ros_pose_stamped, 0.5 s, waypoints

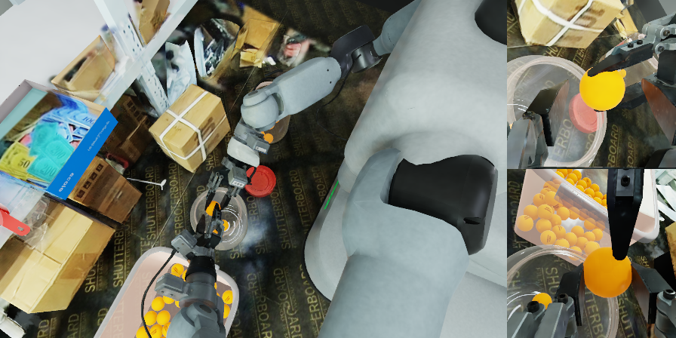R 313 256 278, 3 85 -53, 75 33 57, 37. L 312 270 291, 46 -79 -41, -42 -60 68, 61. Camera 114 382 1009, 20 -36 -91, -87 -49 0
right_pose: {position: {x: 0.3134, y: 0.2562, z: 0.2775}, orientation: {x: -0.369, y: -0.794, z: -0.445, w: 0.188}}
right_gripper: {position: 0.0373}
left_pose: {position: {x: 0.3124, y: 0.2704, z: 0.2913}, orientation: {x: 0.836, y: -0.082, z: 0.319, w: 0.439}}
left_gripper: {position: 0.0612}

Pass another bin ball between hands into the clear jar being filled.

right_pose: {position: {x: 0.3176, y: 0.2551, z: 0.2236}, orientation: {x: -0.504, y: -0.782, z: -0.317, w: 0.187}}
right_gripper: {position: 0.0319}
left_pose: {position: {x: 0.2742, y: 0.3286, z: 0.3168}, orientation: {x: 0.839, y: -0.082, z: 0.312, w: 0.439}}
left_gripper: {position: 0.0623}
